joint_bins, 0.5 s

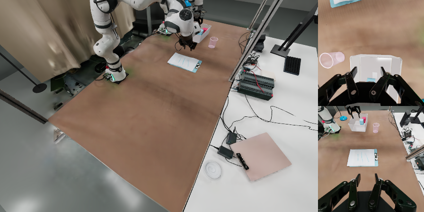R joints 6 9 14 -109 33 124 -88, 559 -201 309, -2 53 -85, 100 3 -1, 52. L joints -36 -25 35 -162 23 145 75, 383 500 167, 10 -3 -99, -99 7 -10, 80. Camera 857 -1151 898, -30 48 -82, 86 51 -1

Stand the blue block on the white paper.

128 128 128 128 128 128 128 152 131 141 159 143 126 125 169 232
